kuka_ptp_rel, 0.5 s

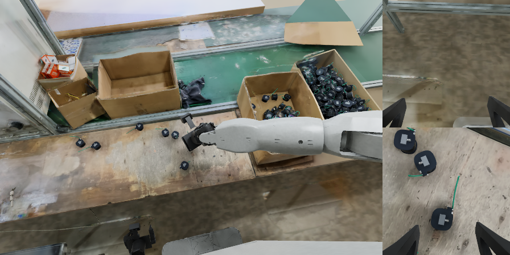R joints -51 -37 91 95 -98 -27 -45, 544 -29 92, 42 18 -89, 38 -92 0, 59. L joints -28 5 3 -68 4 -4 4, 261 288 -215, 69 0 -72, 1 -100 0, 89. Torso joints -155. Base. Head -12 58. Camera 167 47 837, 50 -10 -86, -21 -98 -1

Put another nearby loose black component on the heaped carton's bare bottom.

R: PTP_REL {A1 3.97, A2 3.69, A3 -0.70, A4 -7.99, A5 5.19, A6 1.42, A7 4.44}
R: GRIP(59.6)
